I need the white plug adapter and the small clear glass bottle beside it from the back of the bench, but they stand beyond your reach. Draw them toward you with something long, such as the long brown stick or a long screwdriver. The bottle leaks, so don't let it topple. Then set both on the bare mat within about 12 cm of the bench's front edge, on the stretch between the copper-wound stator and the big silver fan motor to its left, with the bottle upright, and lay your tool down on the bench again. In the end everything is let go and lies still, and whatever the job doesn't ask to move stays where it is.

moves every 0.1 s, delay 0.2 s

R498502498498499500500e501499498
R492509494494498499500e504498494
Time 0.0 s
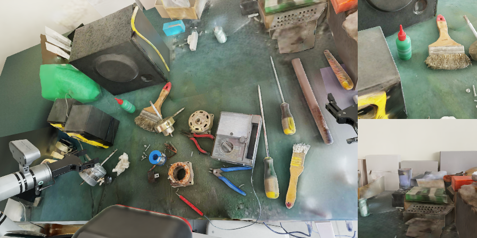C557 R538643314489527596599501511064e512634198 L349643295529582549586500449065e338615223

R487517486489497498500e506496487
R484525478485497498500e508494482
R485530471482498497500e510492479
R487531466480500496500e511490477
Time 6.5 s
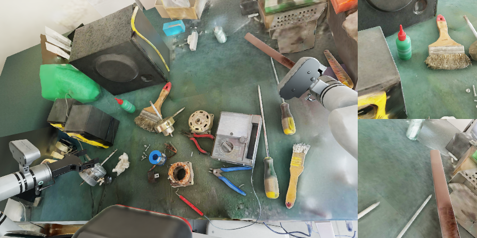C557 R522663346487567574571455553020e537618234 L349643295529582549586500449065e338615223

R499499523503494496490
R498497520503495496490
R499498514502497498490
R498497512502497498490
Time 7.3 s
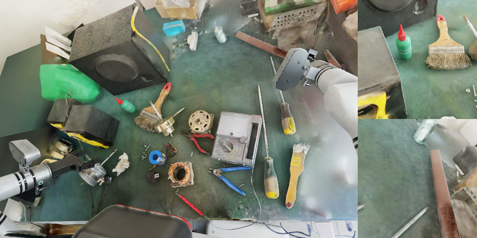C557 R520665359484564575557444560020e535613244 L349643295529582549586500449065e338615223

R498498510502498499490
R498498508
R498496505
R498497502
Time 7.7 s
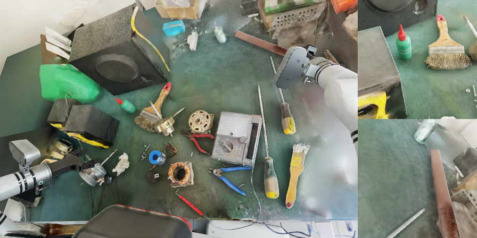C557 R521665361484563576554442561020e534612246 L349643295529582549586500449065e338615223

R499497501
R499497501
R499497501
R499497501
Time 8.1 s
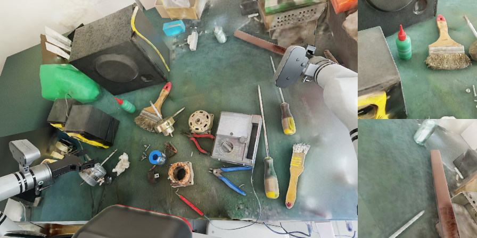C557 R520665362483563576554442561020e534611247 L349643295529582549586500449065e338615223

R500498501
R500498501
R500498501
R500498501
R500498501
R500498501
R500498501
R500498501
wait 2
R495501507
R489504513
R482506517
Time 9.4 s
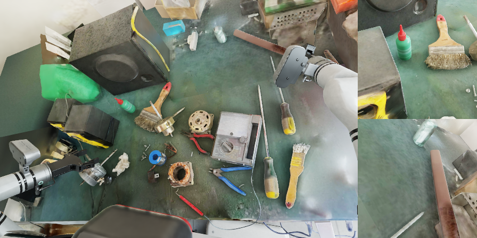C557 R520665362483563576555442560020e533611247 L349643295529582549586500449065e338615223

R480507517501499501490
R486504511
R487504509
R489504510
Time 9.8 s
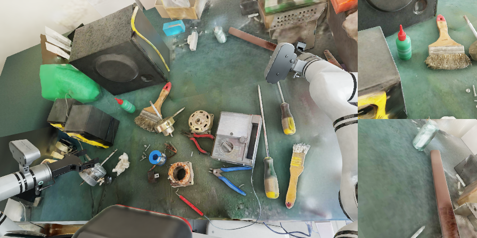C557 R514667368483562576555441560020e528610253 L349643295529582549586500449065e338615223

R487504510
R490502508
R491503506
R492503506
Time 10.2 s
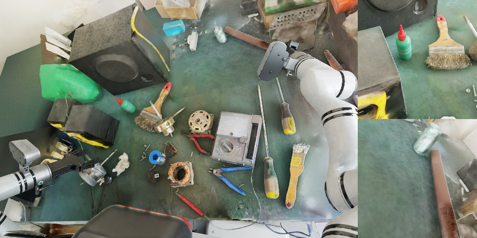C557 R511668372483562577555442560020e524609256 L349643295529582549586500449065e338615223

R493502506501500501490
R493502505
R493503504
R493502504
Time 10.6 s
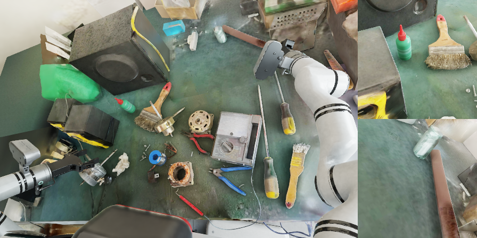C557 R509669374482561577555441559020e521607259 L349643295529582549586500449065e338615223

R495501502
R498501501
hold
hold
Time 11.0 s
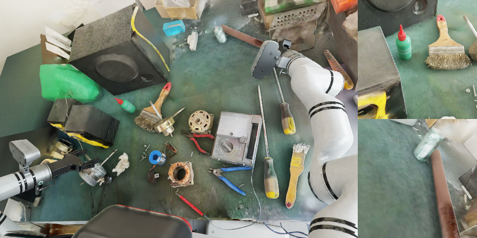C557 R507669375482561577555441559020e519606260 L349643295529582549586500449065e338615223

hold
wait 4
R498500498
R496500497
R495501494
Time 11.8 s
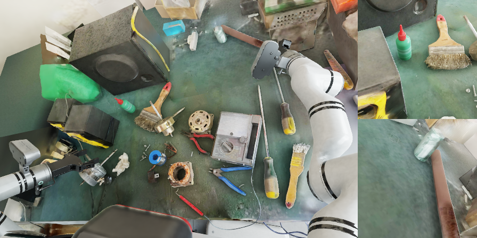C557 R507669375482561577556442559020e518607260 L349643295529582549586500449065e338615223

R495502493
R493502491
R491502490
R489503488
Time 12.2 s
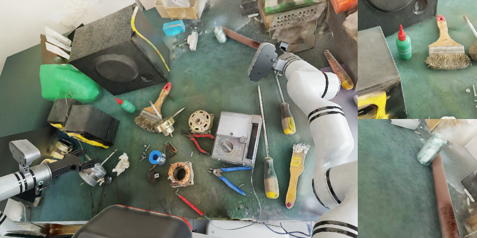C557 R504669373482561577556442559020e520609257 L349643295529582549586500449065e338615223

R488503487
R488503487
R488503487
R488503487
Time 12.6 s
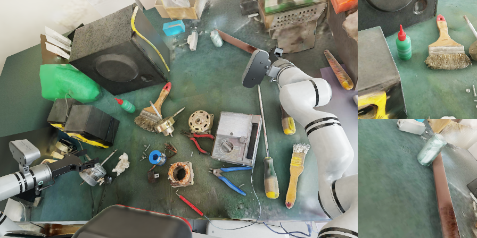C557 R499669369482560578556442559020e522614253 L349643295529582549586500449065e338615223

R488502487
R488502487
R488502488
R487503488
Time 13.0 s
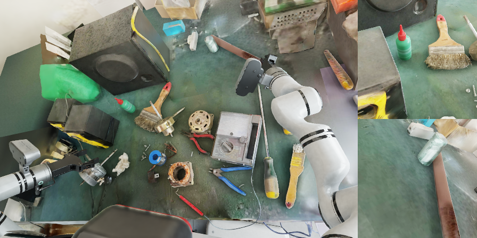C557 R495669364482561578556442559020e521618249 L349643295529582549586500449065e338615223

R487502488
R487502487
R488502487e501504493
R487502487e503503494
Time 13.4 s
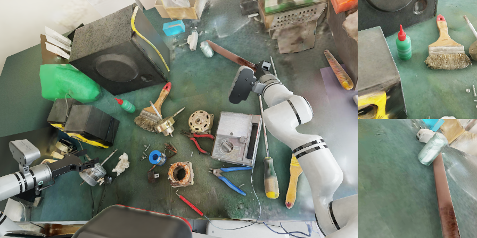C557 R490669360482561577556442559020e520621245 L349643295529582549586500449065e338615223

R490501489
R491500489
R488501488
R487502489499499499490
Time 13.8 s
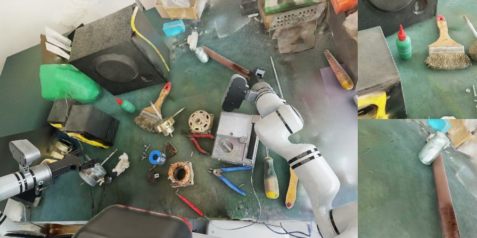C557 R485669355482561577556442559020e520623243 L349643295529582549586500449065e338615223

R489502490499498499490e507498499
R492500492500496500490e513494500
R497500495500495499490
R500500498500495499490
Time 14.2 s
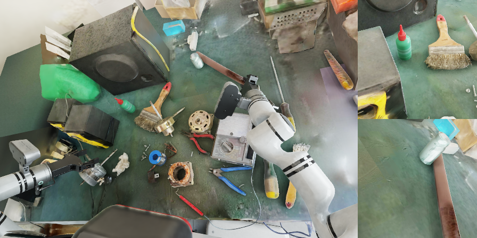C557 R479669350480561576554442561020e519624241 L349643295529582549586500449065e338615223

R498500499500492499490
R500500500500492500490e520485506
R502500501500492500490
R503499501500492499490
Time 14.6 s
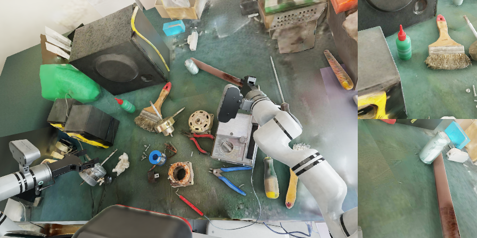C557 R478669349473561574548442566020e525621242 L349643295529582549586500449065e338615223

R502500501500492499490
R501500501500492500490
R501500501499492500490
R502500501499492500490
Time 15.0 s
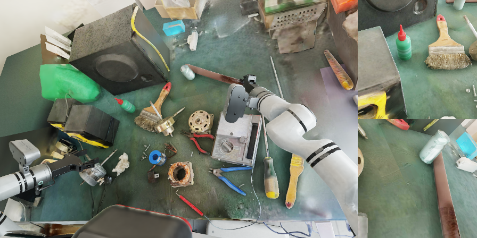C557 R477669350464561571539441571020e531615245 L349643295529582549586500449065e338615223

R501500500500493500490
R501500500499493500490
R500500500499492500490
R499500499499492501490
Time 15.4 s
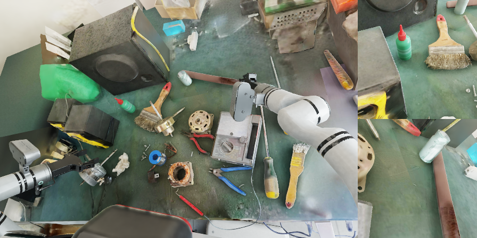C557 R477669350456561566530441575020e534610248 L349643295529582549586500449065e338615223

R499502498499493501490
R497502498499492501490
R496501498499492500490
R496501497498493501490
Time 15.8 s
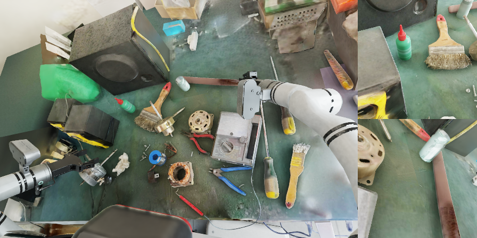C557 R477669350449561560521440578020e533608250 L349643295529582549586500449065e338615223

R496501497499493500490
R497502496499494500490
R496502496499495500490
R497502496499496501490
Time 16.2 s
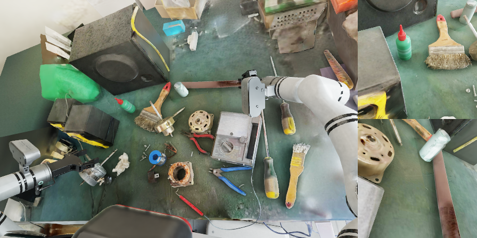C557 R476669350444562555513441580020e530607253 L349643295529582549586500449065e338615223

R498501497499497500490
R500500504
R502499510500500500490
R502491512500506500490
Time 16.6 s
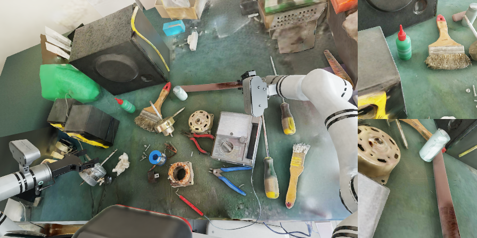C557 R476669350441562552509441581020e528607255 L349643295529582549586500449065e338615223

R501483510499511500490
R503482507501509499490
R508488506502508498490
R506495503501505498490
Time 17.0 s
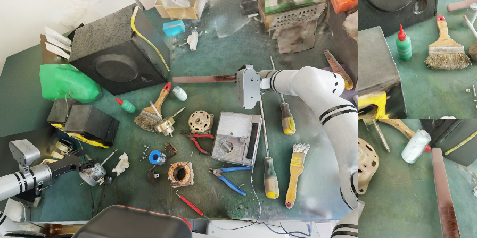C557 R475664354445562557518443580020e529605256 L349643295529582549586500449065e338615223

R503498501
R503500500
R502500500
R502501500
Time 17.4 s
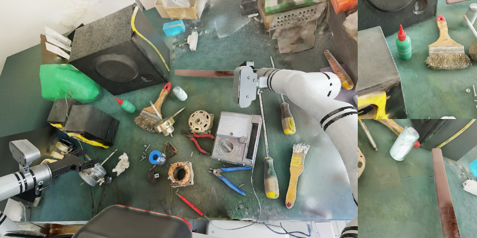C557 R476662355450562560522442578020e532604255 L349643295529582549586500449065e338615223

R502501499
R502501499
R502501500
R502501500
R502501500
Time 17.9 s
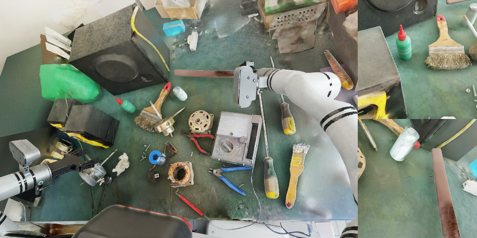C557 R476662355450562560522442578020e532604255 L349643295529582549586500449065e338615223

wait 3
R498501500497503502490
R495501500495506504490
R490499501493510505490
R487499502491512506490
R484498503492512506490
R483499503491513507490
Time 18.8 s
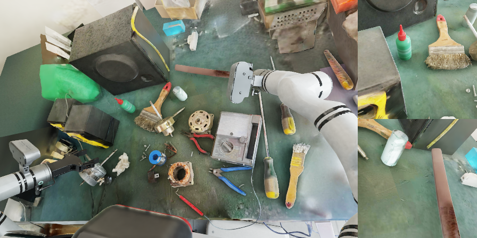C557 R474663355453565560536452580020e531602256 L349643295529582549586500449065e338615223

R480499502491512507490
R480499503491512507490
R479500502492512508490
R478500502492513508490
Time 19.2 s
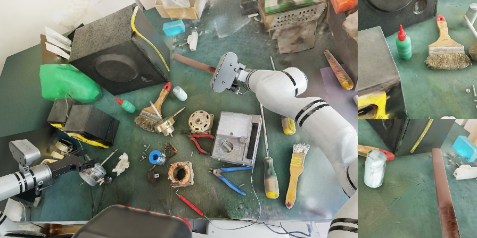C557 R467663356458568559556469576020e527600260 L349643295529582549586500449065e338615223

R476501503492513509490
R474500504492512509490
R474500504492513509490
R472499504492513510490
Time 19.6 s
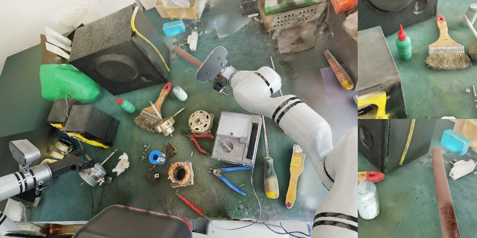C557 R459663357460571559574487566020e519599264 L349643295529582549586500449065e338615223

R470500505493512510490
R472500505493512510490
R481500502496507506490
R484500502497505504490
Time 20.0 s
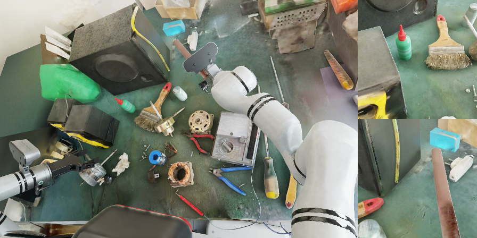C557 R449663359462572558586506550020e510599267 L349643295529582549586500449065e338615223

R486501503496507505490
R483499503497506505490
R486499502498505504490
R491499502499503503490
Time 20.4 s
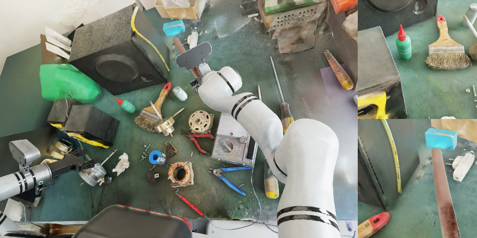C557 R442663359462573557590515541020e503598268 L349643295529582549586500449065e338615223

R493499502499502502490
R493500501498503502490
R490500501498503503490
R490500501498503503490
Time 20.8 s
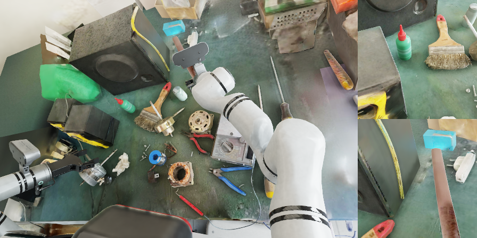C557 R439663360462573557591520535020e499597269 L349643295529582549586500449065e338615223

R492500501499503503490
R494499500
hold
hold
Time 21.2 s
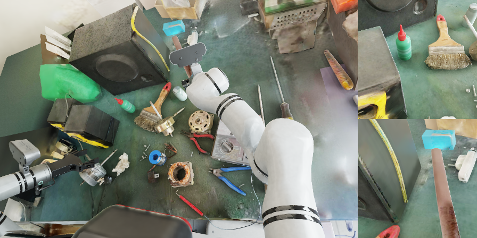C557 R436662361462572557592524531020e496596269 L349643295529582549586500449065e338615223

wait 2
R500509500
R501517500
R501514499
R500508498499504501490
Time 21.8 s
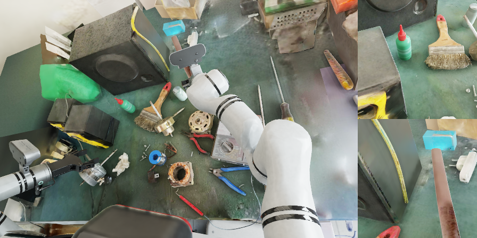C557 R436664361462572558592523532020e495597269 L349643295529582549586500449065e338615223

R501505498499507502490
R502504494499507502490
R504501493499508503490
R506500493499508503490
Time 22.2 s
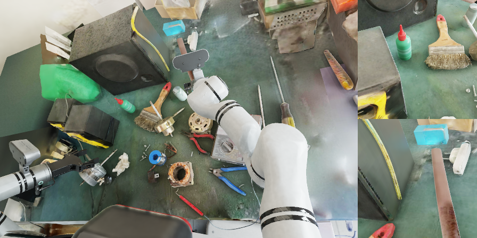C557 R436668360464572559593527524020e494599268 L349643295529582549586500449065e338615223

R507500493499508503490
R505500496500505501490e509499500
R505501496500505501490e508498501
R505498496500507503490
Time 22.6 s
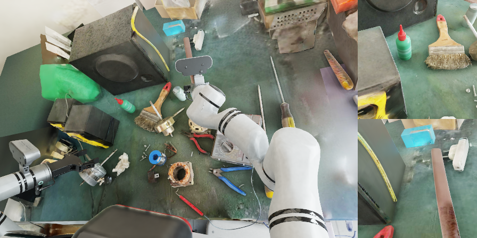C557 R437668357467571562594532513020e499602266 L349643295529582549586500449065e338615223

R504498497500505502490
R505501497499505501490
R505500496499507503490
R503500496500505502490
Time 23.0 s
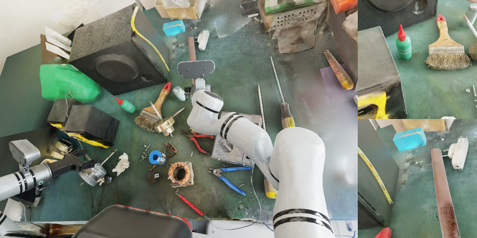C557 R438667355469571564593536505020e501602266 L349643295529582549586500449065e338615223

R502501498
hold
hold
hold
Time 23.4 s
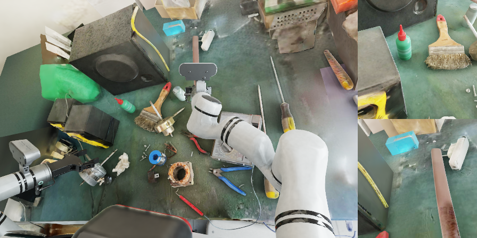C557 R439667354471570565593538500020e502604265 L349643295529582549586500449065e338615223

R511500498500497499490
R520500496499495498490
R534500495499495498490
R538499494499494497490
R527500497499497498490
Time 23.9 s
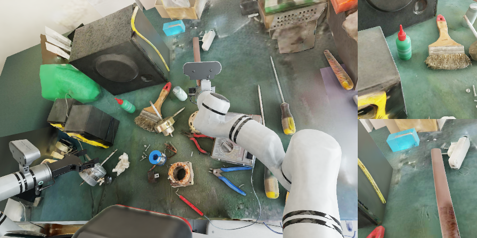C557 R443667353469571563593536506020e507604265 L349643295529582549586500449065e338615223

R527499497500497499490
R529499494501493498490
R527501497500497499490
R527500498500497499490
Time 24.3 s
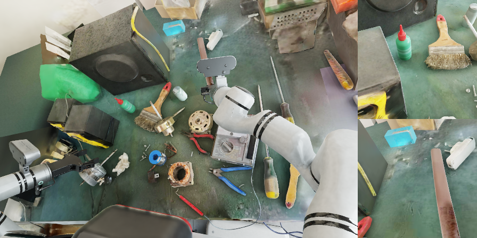C557 R454667351466572561593533514020e517602263 L349643295529582549586500449065e338615223

R529499495500493498490
R527499498500497499490
R527499499500497499490
R531499496501493498490
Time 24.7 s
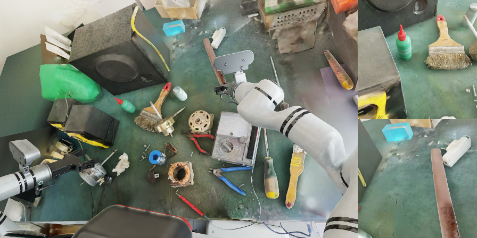C557 R465667350464573558593530521020e527600260 L349643295529582549586500449065e338615223

R527500499
R522500496500500499490
R519498492501497498490
R524499489
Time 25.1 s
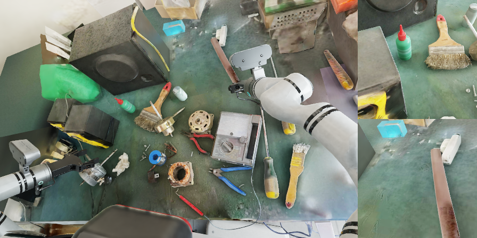C557 R474667349462573556592527527020e533599257 L349643295529582549586500449065e338615223

R523500488500500498490e515503485
R520500488500499497490e513503485
R519500488501499497490
R509499487
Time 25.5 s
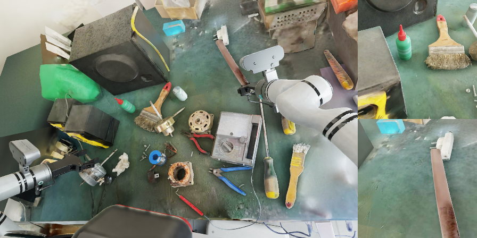C557 R482667344462574556592524530020e538599253 L349643295529582549586500449065e338615223

R499498487
R497488492501499497490
R501480497502498495490
R504471503504497492490
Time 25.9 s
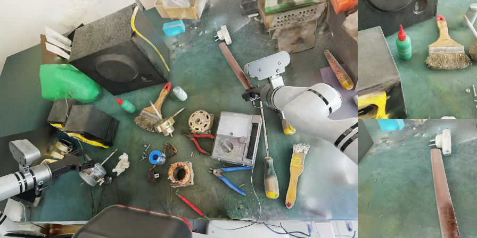C557 R484666339463574556592522531020e542598249 L349643295529582549586500449065e338615223

R505469504505497489490
R512479513507496486490
R519491520508494484490
R524500522507495484490
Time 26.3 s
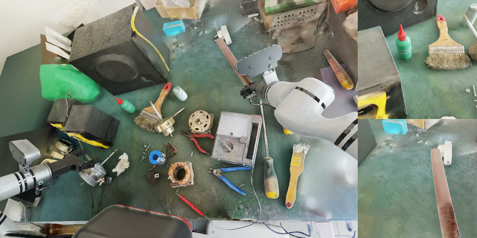C557 R485656340470575559593509535020e543593251 L349643295529582549586500449065e338615223

R522499524507495485490
R520500523507495484490
R519500522507495484490
R519500523507494484490
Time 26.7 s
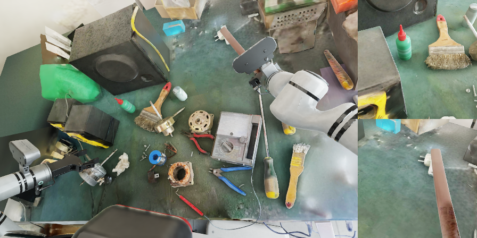C557 R494656349482574565589485542020e541590254 L349643295529582549586500449065e338615223

R521500523507494485490e493507504
R520500522508494485490e493508503
R518501520507495487490
R512502513504497491490
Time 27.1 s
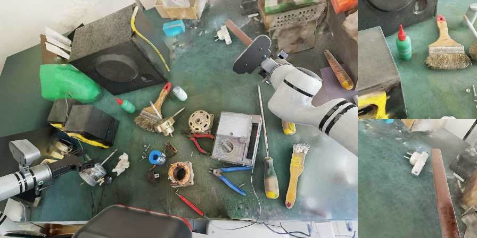C557 R502656358493569572579460546020e539591256 L349643295529582549586500449065e338615223

R509499512504498493490
R508500511504497492490
R510500510503497492490
R507499509502498494490
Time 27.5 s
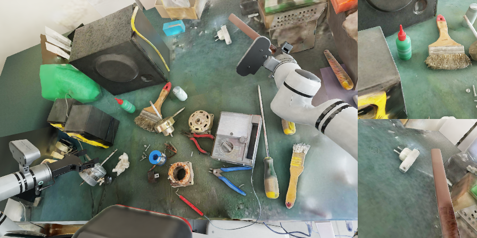C557 R507657364498564577571447546020e537592257 L349643295529582549586500449065e338615223

R505499507502498496490
R504500506502498496490
R505500505502499496490
R506501505502499496490
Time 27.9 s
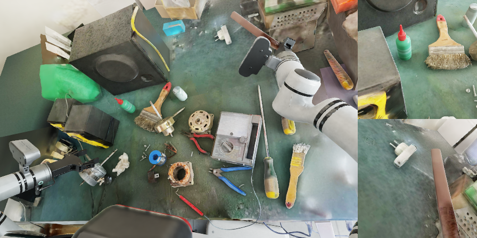C557 R510657367501562579565440546020e535593258 L349643295529582549586500449065e338615223

R505500506502498496490
R505501504501499497490
R502500502
hold
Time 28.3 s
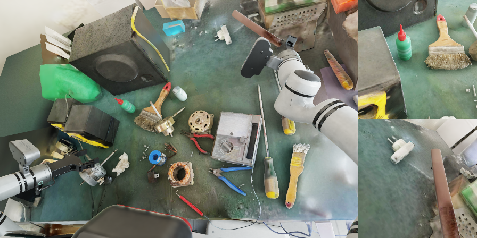C557 R512657369502559580561435546020e535594258 L349643295529582549586500449065e338615223

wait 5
R495504509501498499490
R489507519502496497490
R482512525502494497490
R477514527502493497490
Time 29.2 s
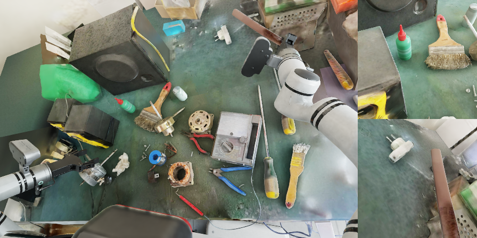C557 R512658372503558581559433546020e532594260 L349643295529582549586500449065e338615223

R481511521501495499490
R483514510501496500490
R489520503501497501490
R490517497499493500490
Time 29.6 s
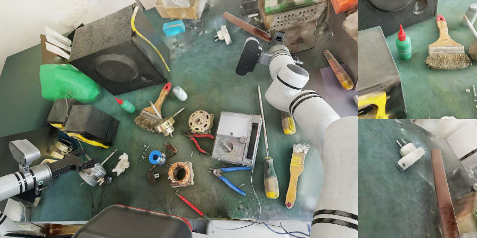C557 R506662381499556583552429549020e520596265 L349643295529582549586500449065e338615223

R488505497499490502490
R491497495501491502490
R498499497500495503490
R503501497499495502490
